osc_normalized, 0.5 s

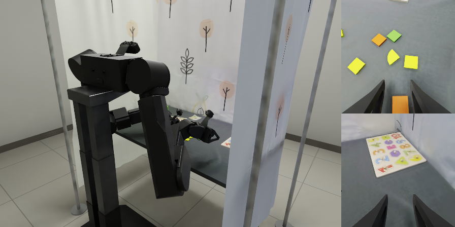R 333 -300 113, 82 -34 -45, -39 -92 0, 37. L 408 -38 29, 29 -68 -67, -94 -35 -5, 38. Camera -559 -776 589, 72 60 -34, 64 -77 0

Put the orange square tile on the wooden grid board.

[0.002, 0.002, -0.002, 0.000, 0.000, 0.000, 0.23, -0.043, 0.071, -0.063, 0.122, 0.129, 0.020, 0.25]
